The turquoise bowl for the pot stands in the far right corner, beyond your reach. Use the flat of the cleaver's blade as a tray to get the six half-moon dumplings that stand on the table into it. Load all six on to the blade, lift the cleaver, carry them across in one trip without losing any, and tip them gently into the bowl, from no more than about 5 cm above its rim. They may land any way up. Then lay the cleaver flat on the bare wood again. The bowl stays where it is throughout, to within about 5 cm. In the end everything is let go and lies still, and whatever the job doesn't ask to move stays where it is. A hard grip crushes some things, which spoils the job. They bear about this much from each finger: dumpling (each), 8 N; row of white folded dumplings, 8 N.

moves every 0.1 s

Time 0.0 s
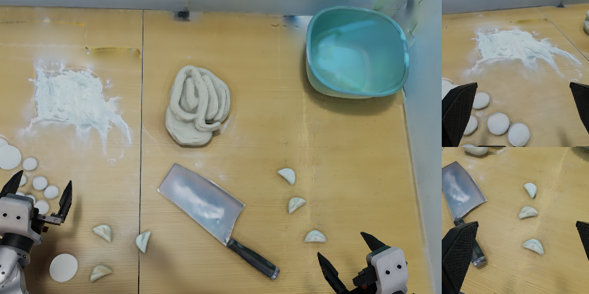C574 R570669256467561572592503539083e573660190 L445693285518532593598498481083e455683201

R499506506499498499460
R499511511499495499460
R498525525498489497465
R498536535497485496485
R496549546496480495494
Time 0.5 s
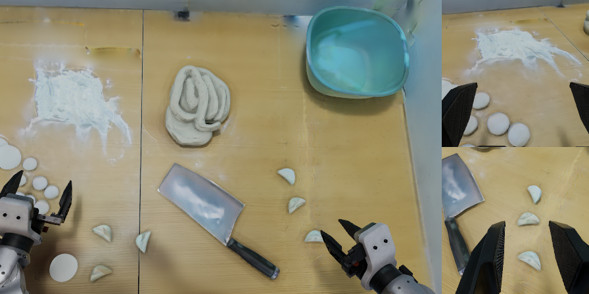C574 R569678266459563566586503551036e575661197 L445693285518532593598498481083e455683201

R495557550494478494500
R496558548494479494500
R497556542493480494500
R498544527494485495500
R500532517495489495500
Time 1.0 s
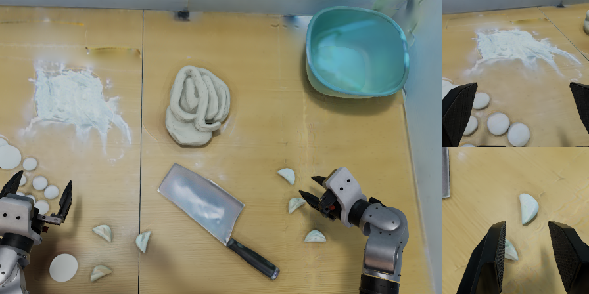C574 R567698285447569549569502572035e576663219 L445693285518532593598498481083e455683201

R500517506498494497500
R500506504500496498500
R499499502
R499496503
R499494504
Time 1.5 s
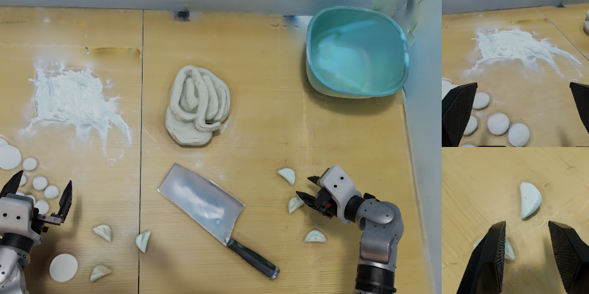C574 R567702285447572545567503575035e576663222 L445693285518532593598498481083e455683201

R499494504
R499494504
R500496503
R500497501
hold
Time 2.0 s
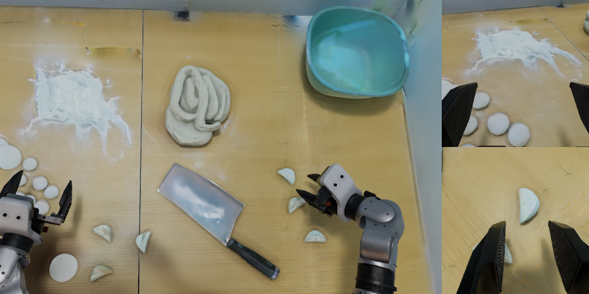C574 R566701286446571545565501576035e576663222 L445693285518532593598498481083e455683201

hold
hold
hold
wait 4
R497507506
R494513512
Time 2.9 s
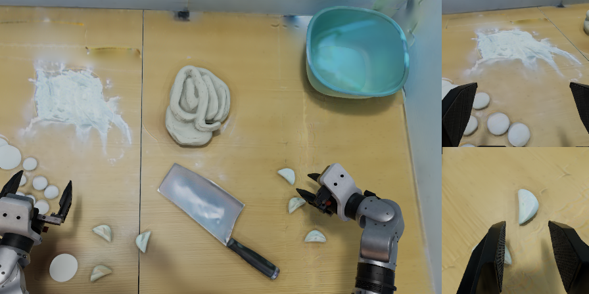C574 R566701287446571546566501575035e575663223 L445693285518532593598498481083e455683201

R488522516500500500495
R485528515499500500495
R486525511499500500495
R490519508
R494510504499499499495
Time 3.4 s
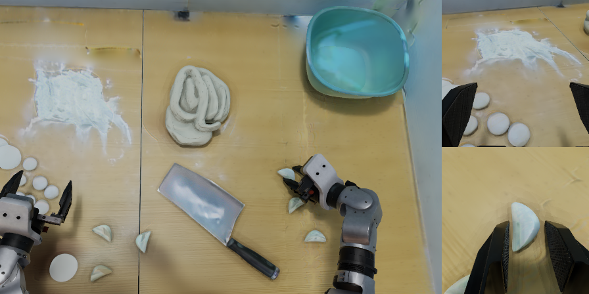C574 R561710293447571546567502574028e571666229 L445693285518532593598498481083e455683201

R495505502500498499495
R496502500500498500495
R496501501500499500495
R496501501500499500495
R496501501500499500495
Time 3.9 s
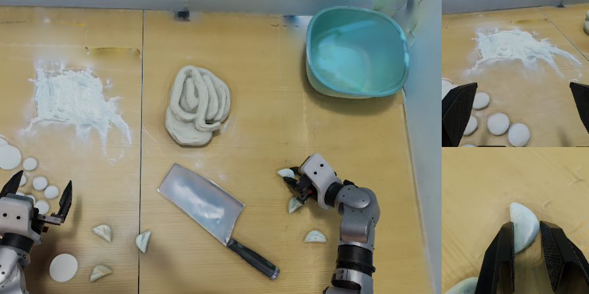C574 R561711293447571546566501575020e570666230 L445693285518532593598498481083e455683201

R497500501500499500495
R498500500500499500495
hold
hold
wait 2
R499492500
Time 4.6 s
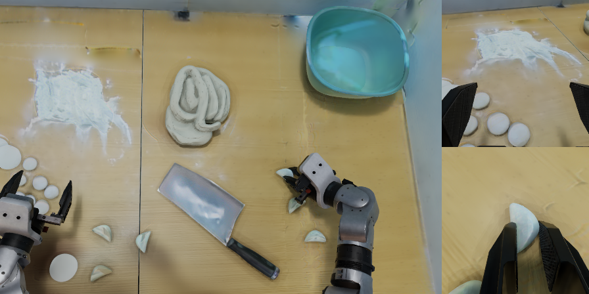C574 R560710293447571545566501575016e570666230 L445693285518532593598498481083e455683201

R500484500
R489470498
R478459496501500501500
R451469493501499503500
R434484490502498503500
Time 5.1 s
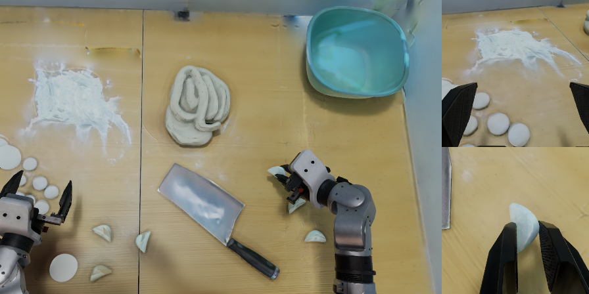C574 R550700292446571545564501577016e571667227 L445693285518532593598498481083e455683201

R423497487501498503500
R422500485501497501500
R430502486
R437503487501498499500
R455504490
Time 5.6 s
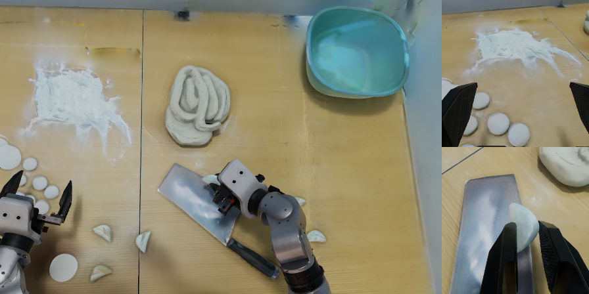C574 R518700286441568543561502579016e560675227 L445693285518532593598498481083e455683201

R469504493
R486503497
R494501499
R499501500
hold
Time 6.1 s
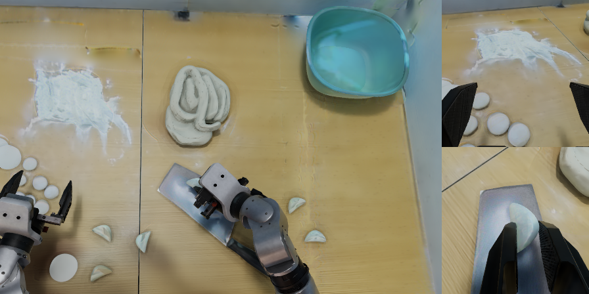C574 R512701285442569543561501580016e556677229 L445693285518532593598498481083e455683201

hold
R494505504500499500500
R490511508500498500500
R485519512
R483524513
R485521511
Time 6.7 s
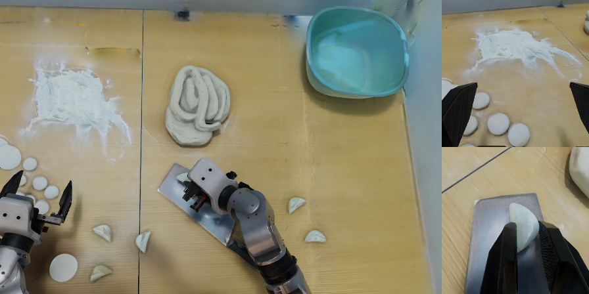C574 R507707288441569542559502580016e553677231 L445693285518532593598498481083e455683201

R489516508
R494508505
R497503502
R499501501501499500510
R499500500500500500510
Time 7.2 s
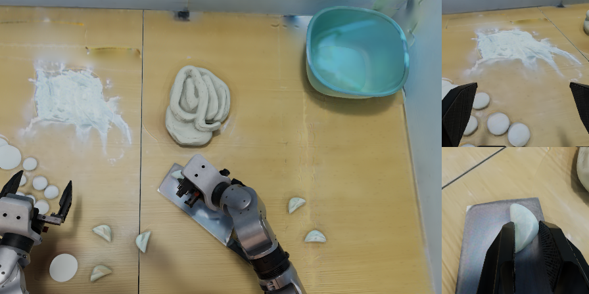C574 R505710290441569542559501581022e550678232 L445693285518532593598498481083e455683201

R499500500500500500507
hold
hold
hold
R499492500
R499486500
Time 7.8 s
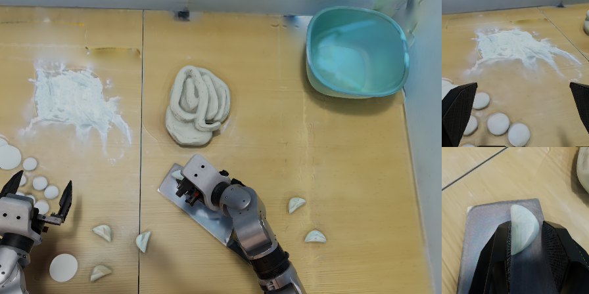C574 R505709290442569542559501580026e550678232 L445693285518532593598498481083e455683201

R493473493500498500512
R488464486499497500512
R472474469499491499507
R459491454498487498500
R451504445498484498500
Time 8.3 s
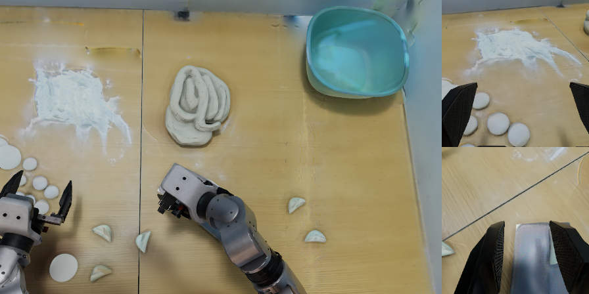C574 R494699280438570536550500587037e547677234 L445693285518532593598498481083e455683201

R450507445498484498500
R455508450499485497500
R459508454499487497500
R472507466499490497500
R480506475499493498500
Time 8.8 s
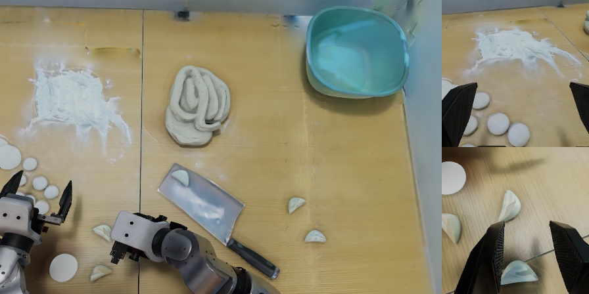C574 R476700261433571523532500595037e538680231 L445693285518532593598498481083e455683201

R492505487499497498500
R496503494
R500503497
R499502497
R499502498
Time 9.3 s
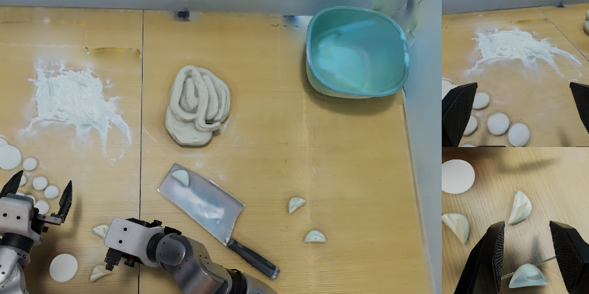C574 R475701259434572521530499595037e537680231 L445693285518532593598498481083e455683201

R499502498
R500502498
hold
hold
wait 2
R495507501500503501500
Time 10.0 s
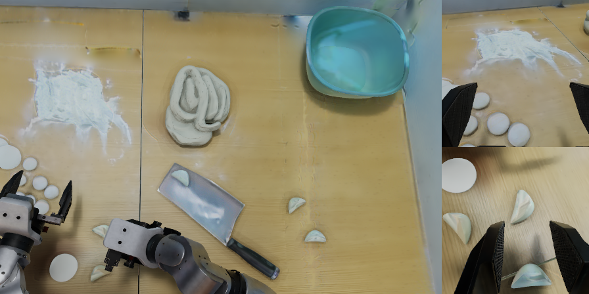C574 R475702259434572521531500595037e536680230 L445693285518532593598498481083e455683201

R490513502500506501500
R483519505500505501495
R481522508501502500495
R484519507501500500495
R488515505
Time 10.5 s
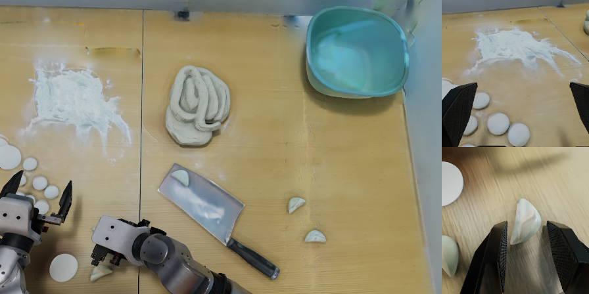C574 R469710261435572524536501593032e532681227 L445693285518532593598498481083e455683201

R493507503501500501495
R496502501501500501495
R498499500500500500495
R499499500500500500495
R499500500500499500495
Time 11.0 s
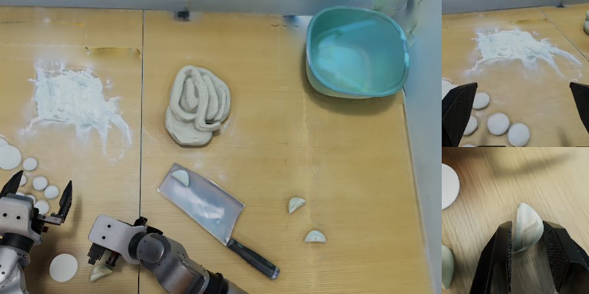C574 R468711261435572524536501593024e531681227 L445693285518532593598498481083e455683201

R499499500500499500495
R500499500500499500495
R500500500500500500495
R500500499500500500495
hold
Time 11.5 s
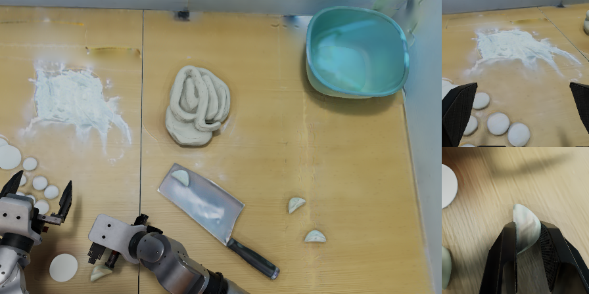C574 R468711262435572525536500593017e531681227 L445693285518532593598498481083e455683201

hold
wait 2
R500493500
R500486500
R507472503500501501500
R514461507500502501500
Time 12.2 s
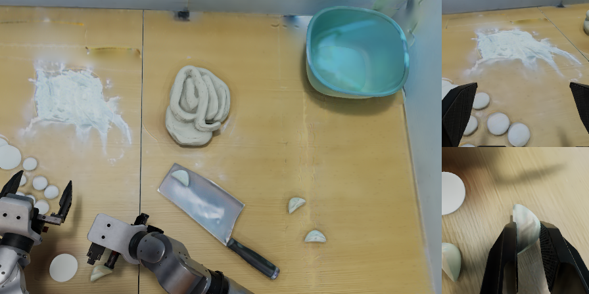C574 R469705262435572525536500593016e532680228 L445693285518532593598498481083e455683201

R537470516500508501500
R556486523500512501500
R567498527500515502500
R565498528501514503500
R558497528502512504500
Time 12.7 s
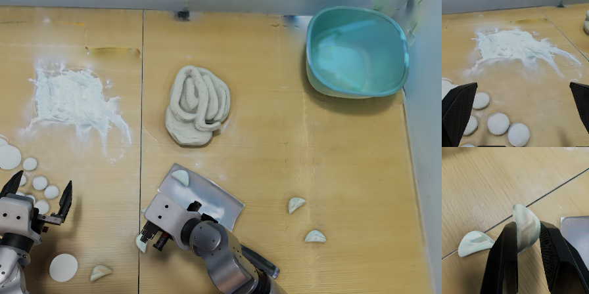C574 R493701271441572536552500586016e545680229 L445693285518532593598498481083e455683201

R553496526502511504500
R538496520502508503500
R527496516502506502500
R514497510501503501500
R508499506
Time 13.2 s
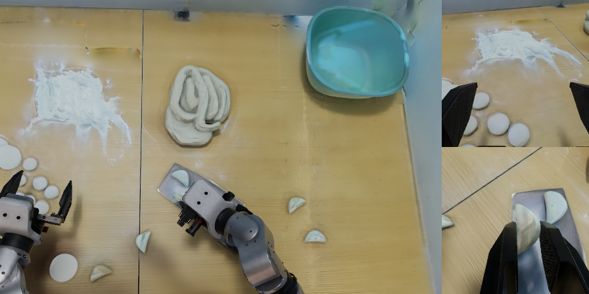C574 R506700277441569542559501581016e553679226 L445693285518532593598498481083e455683201

R504500503
R504500503
R504500503
R503500503
R502499502
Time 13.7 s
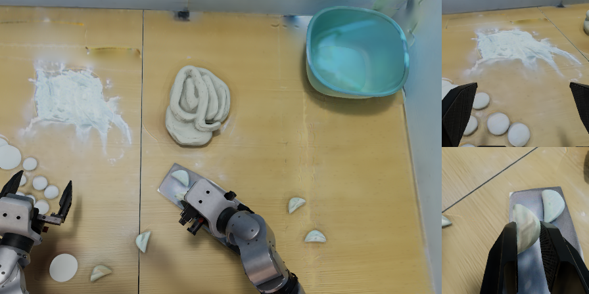C574 R506700278442569542559501580016e553679226 L445693285518532593598498481083e455683201

hold
hold
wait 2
R495506503
R491512506
R485519510
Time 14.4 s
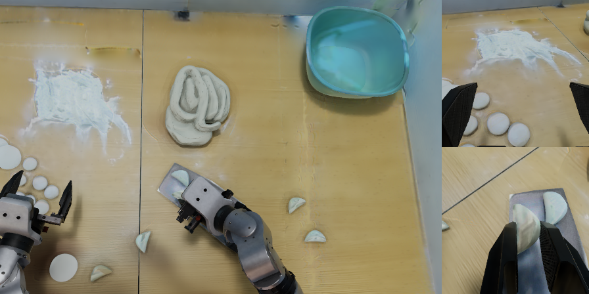C574 R504702279441569542559502580016e552679226 L445693285518532593598498481083e455683201

R482522512
R486520511
R490515508
R495508505
R498504503
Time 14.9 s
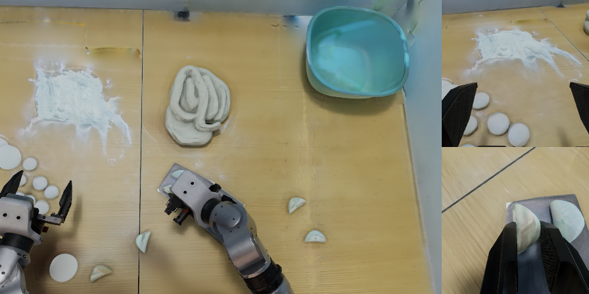C574 R500709282442570541560502580016e549680227 L445693285518532593598498481083e455683201

R498500501502500499511
R498499501502500499511
R498499501502500499507
hold
hold
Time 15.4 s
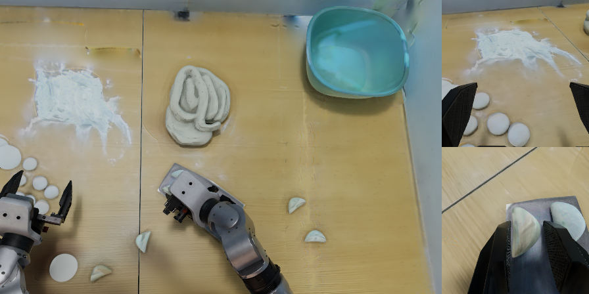C574 R500709282442570542560500580026e548680227 L445693285518532593598498481083e455683201

hold
R500493500
R500486500
R496474493500496500508
R492467487499493500508
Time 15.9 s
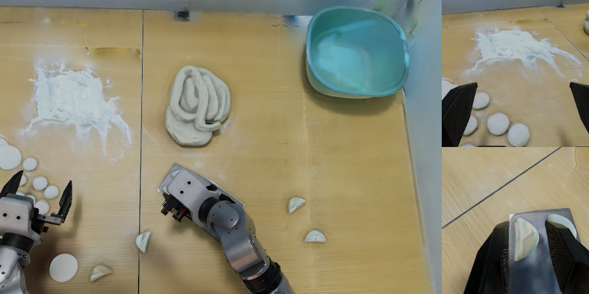C574 R498702282441568543558499582031e548679229 L445693285518532593598498481083e455683201

R483476472498480500505
R475491459497468499500
R469503450497460498500
R464505447498457499500
R464508445497457499500
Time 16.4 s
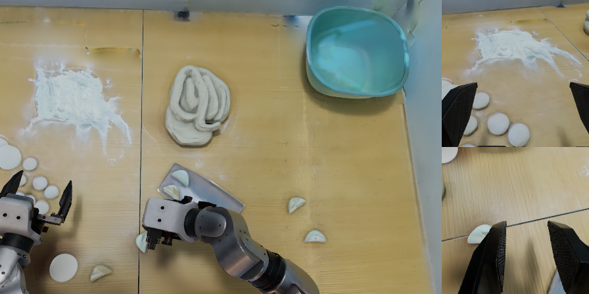C574 R487698266429570510512498599034e551675237 L445693285518532593598498481083e455683201

R466509445497457498500
R470509451498461498500
R474509456498465498500
R482507467497475499500
R488505477497483499500
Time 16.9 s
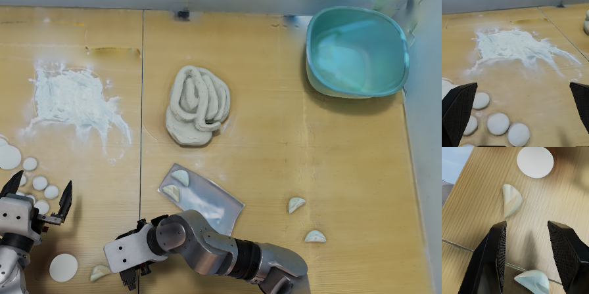C574 R475701248435572474461499592034e546671244 L445693285518532593598498481083e455683201

R495503489498492499500
R498501496499497500500
hold
hold
R500499502
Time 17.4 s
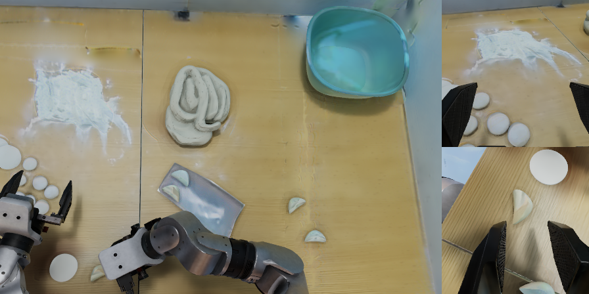C574 R474702245437572470456499590034e544671244 L445693285518532593598498481083e455683201

R500499502
hold
hold
hold
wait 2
R496507497499501500500
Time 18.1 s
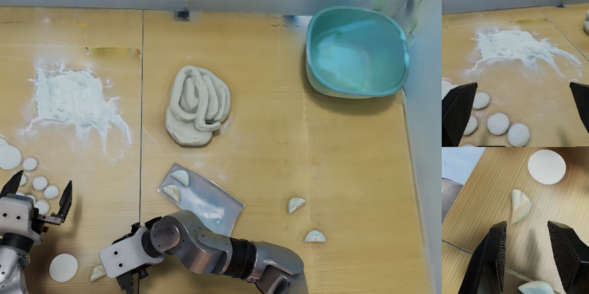C574 R474702246437571470457500590034e544671244 L445693285518532593598498481083e455683201

R491514493
R485522489
R482526489501500499500
R485523492
R489518495
